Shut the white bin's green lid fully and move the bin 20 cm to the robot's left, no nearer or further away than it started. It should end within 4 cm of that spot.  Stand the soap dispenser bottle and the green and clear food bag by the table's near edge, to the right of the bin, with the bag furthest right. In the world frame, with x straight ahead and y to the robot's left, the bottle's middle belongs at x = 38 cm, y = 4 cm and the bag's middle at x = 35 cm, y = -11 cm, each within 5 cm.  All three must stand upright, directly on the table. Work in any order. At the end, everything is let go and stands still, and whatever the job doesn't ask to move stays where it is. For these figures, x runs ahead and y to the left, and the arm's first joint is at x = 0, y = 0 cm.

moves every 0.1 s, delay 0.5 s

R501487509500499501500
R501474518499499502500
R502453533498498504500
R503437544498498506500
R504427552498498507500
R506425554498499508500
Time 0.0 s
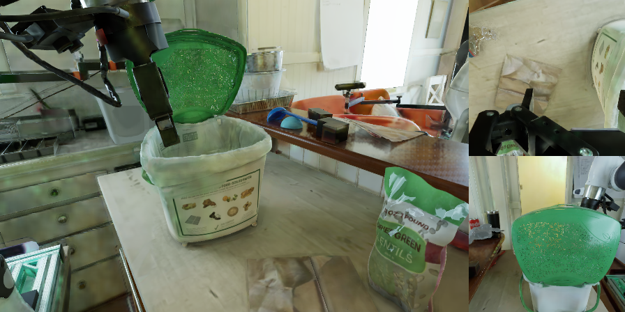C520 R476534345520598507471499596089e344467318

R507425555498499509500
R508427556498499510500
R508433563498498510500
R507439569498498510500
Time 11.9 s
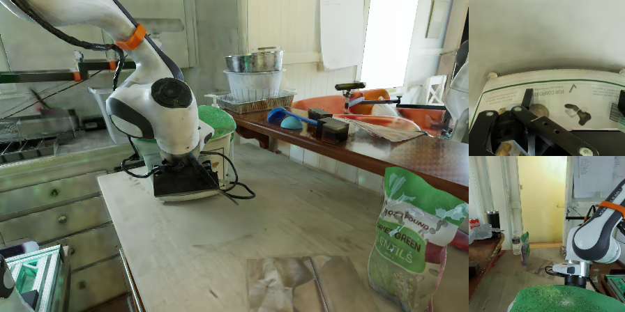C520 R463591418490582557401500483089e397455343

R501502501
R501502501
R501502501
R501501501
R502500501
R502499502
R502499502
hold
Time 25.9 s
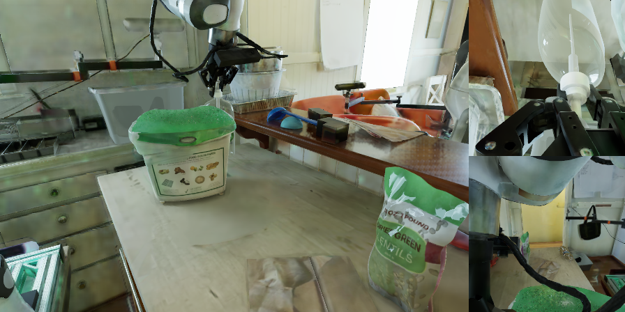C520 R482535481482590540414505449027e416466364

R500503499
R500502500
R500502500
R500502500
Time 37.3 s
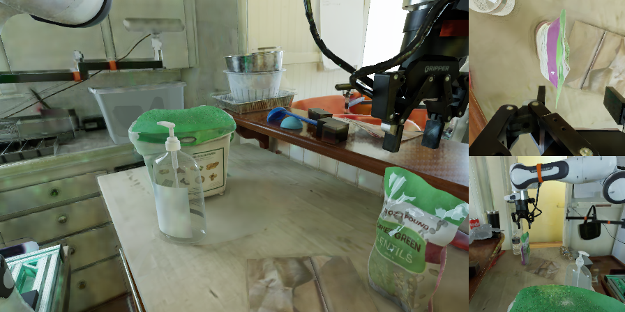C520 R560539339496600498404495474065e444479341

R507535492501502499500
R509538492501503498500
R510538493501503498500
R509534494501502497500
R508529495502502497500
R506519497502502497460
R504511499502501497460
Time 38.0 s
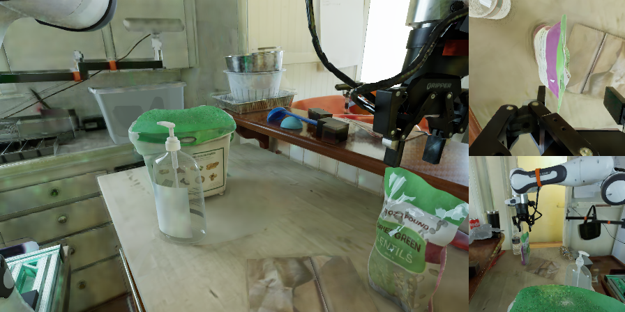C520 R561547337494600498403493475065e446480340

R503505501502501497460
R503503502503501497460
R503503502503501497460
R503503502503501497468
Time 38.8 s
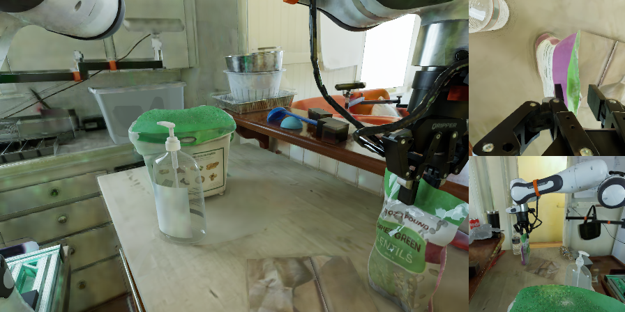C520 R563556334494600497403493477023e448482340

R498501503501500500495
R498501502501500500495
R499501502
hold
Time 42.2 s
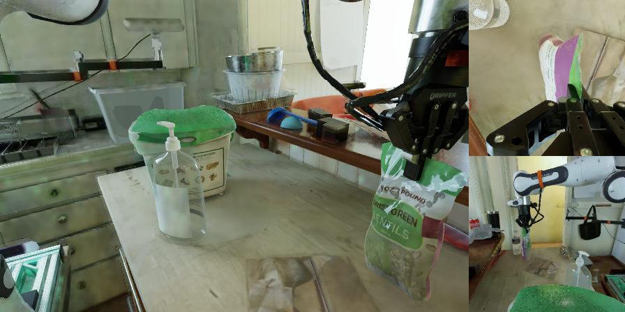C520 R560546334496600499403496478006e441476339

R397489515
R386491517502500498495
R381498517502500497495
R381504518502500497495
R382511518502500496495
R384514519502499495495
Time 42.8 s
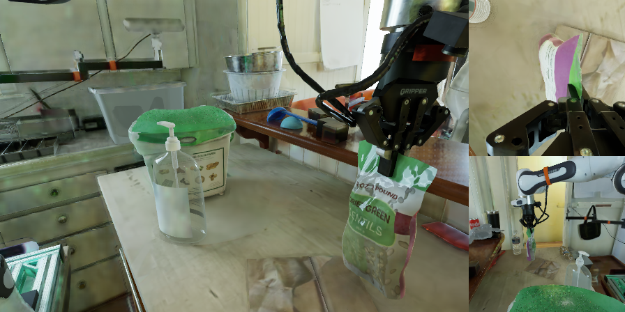C520 R545543336493600497403493478006e429468338

R391517518502499495495
R397518517502499495495
R416521513502500494495
R434524511501500494495
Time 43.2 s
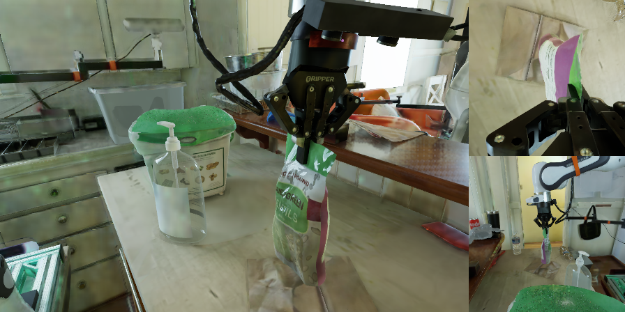C520 R515541339491600497403491478006e403457334

R455528508501500494495
R470531506500500495495
R483533505500500495495
R490533505500500496495
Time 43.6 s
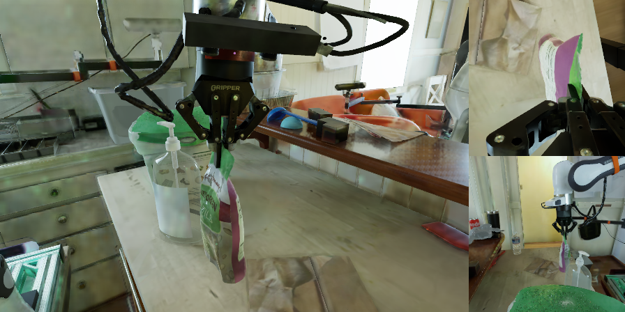C520 R487543342491600498403490477006e378455327

R493525504500500496495
R495516504500500496495
R496510503500501496495
R497507503500501496495
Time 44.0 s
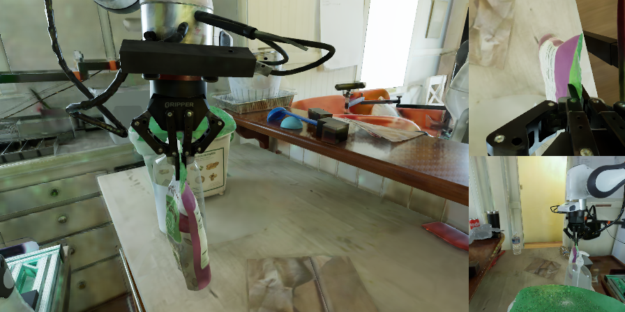C520 R477550343492600499403492477006e367457324

R497507503500501496495
R496506503
R496503502
R497500502
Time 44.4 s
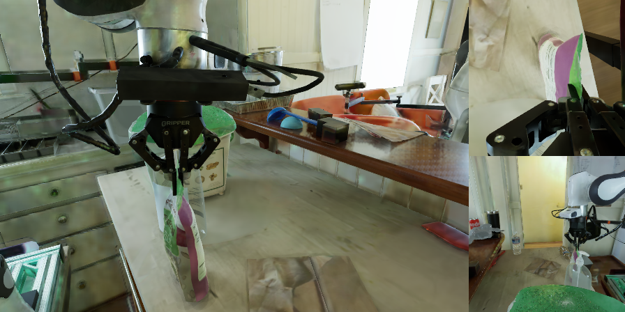C520 R476554343493600499403493477006e366457324

R498499501
hold
hold
hold
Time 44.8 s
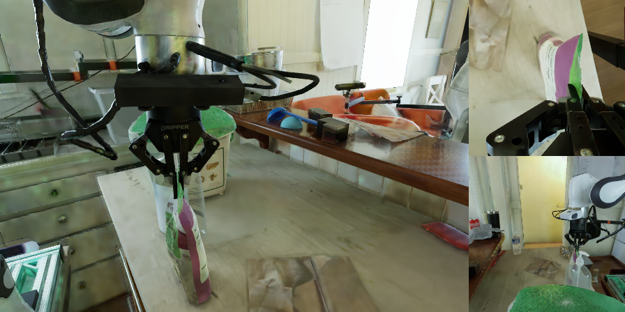C520 R475556344495600499403495478006e365457324

hold
hold
hold
hold
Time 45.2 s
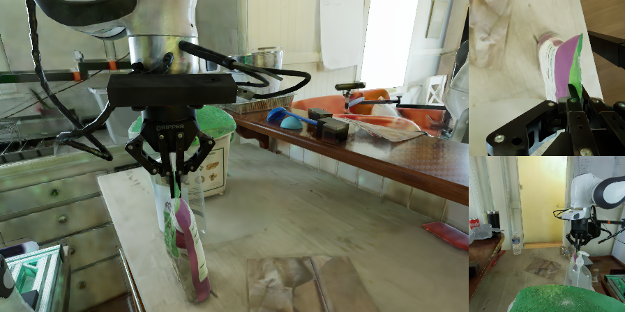C520 R475556344497600499403497478006e363458323

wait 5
R502499499
R502499499
R502498499
R502498499
R501499499
hold
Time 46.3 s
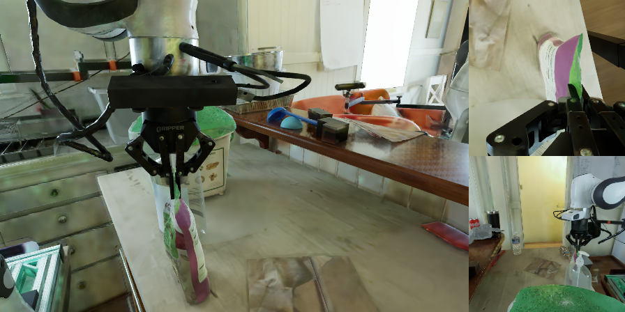C520 R475556344496600499403496478006e363458323

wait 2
R500500499500499501540
R500500499500499501540
R499500499500500501538
R499500500500500501528
R498499500501499501519
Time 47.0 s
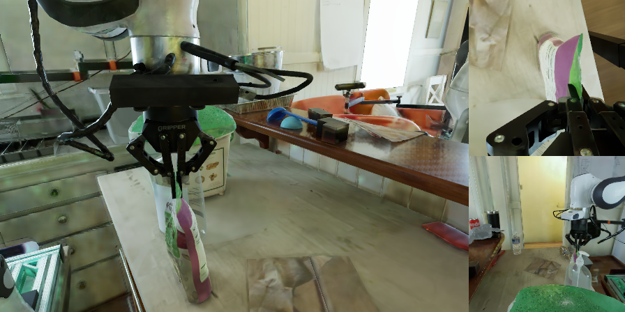C520 R475556344496600499403496478006e364458324

R498499500501499500510
R498499500
R498499500
R498499500
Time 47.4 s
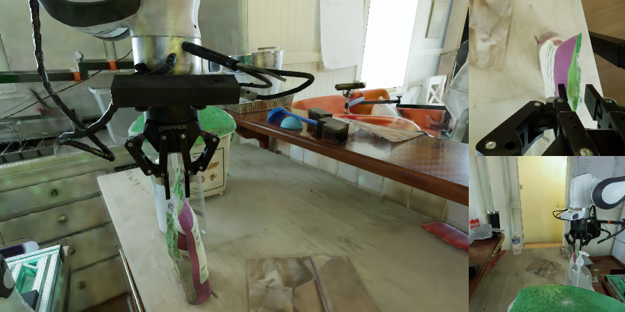C520 R475556344496600499403496478036e364457324

R498499500
R498499501
R498499501
R498499501
R499482499
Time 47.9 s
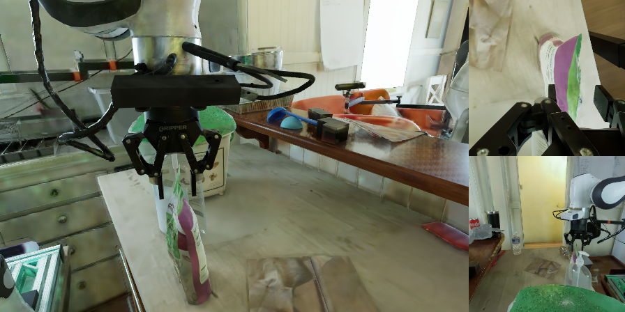C520 R475556344496600499403496478046e364457324

R500464496
R502446494
R504435492
R504443493
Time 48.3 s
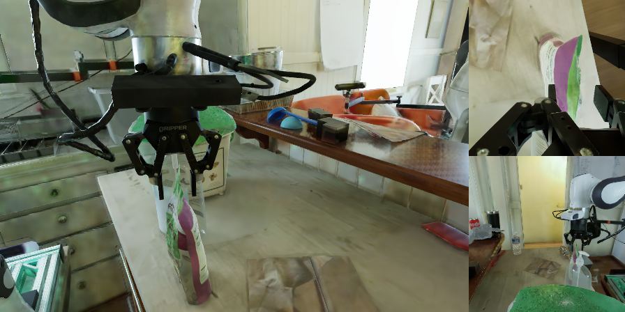C520 R476556344496600499403496477046e364458323

R504454494
R503474497
R503489500
R502498501
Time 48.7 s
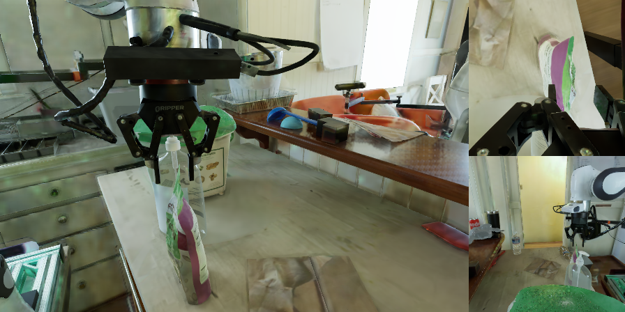C520 R476544342496600499403496477046e362458323

R502502502
R502502502
R503502502
R503502502
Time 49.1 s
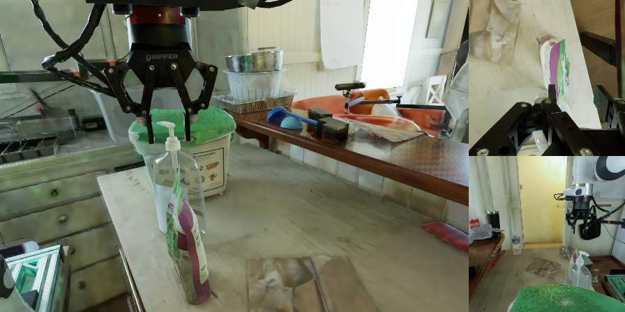C520 R476532340498600500403498477046e360459322

R503501502
R502500502
hold
hold
hold
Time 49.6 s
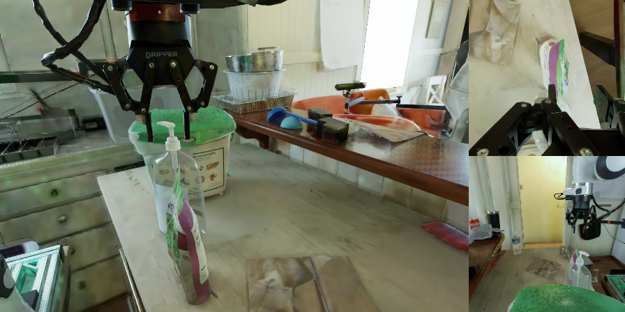C520 R476532340497600500403497477046e360459322

hold
hold
hold
hold
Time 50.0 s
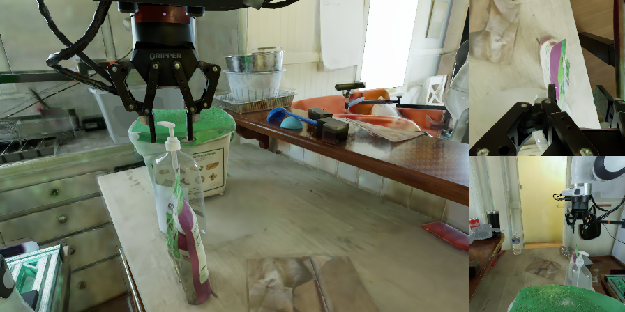C520 R477532341496600499403496477046e361459322

hold
hold
hold
hold
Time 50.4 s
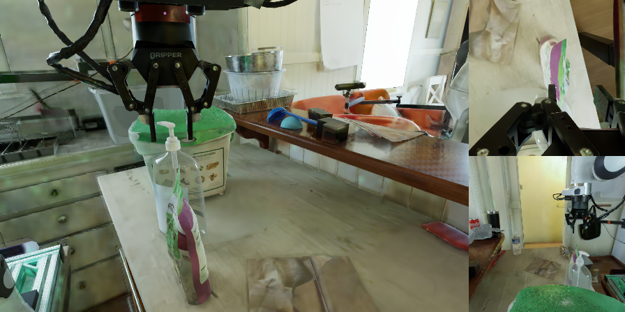C520 R477532341496600499403496477046e361459322

hold
hold
hold
hold
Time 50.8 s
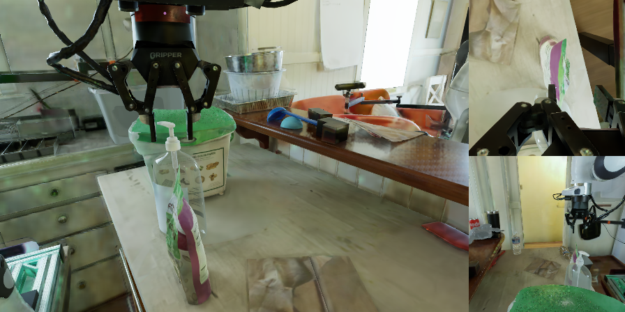C520 R477532341496600499403496477046e361459322

hold
hold
hold
hold
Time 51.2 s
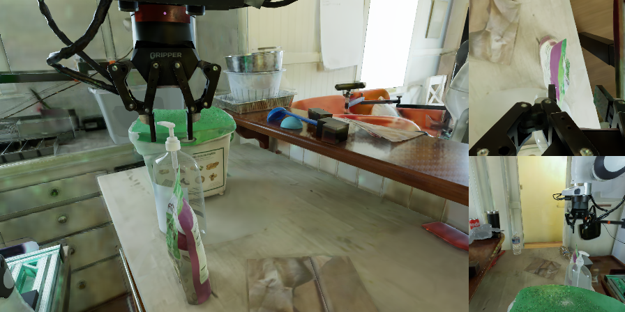C520 R477532341496600499403496477046e361459322

done
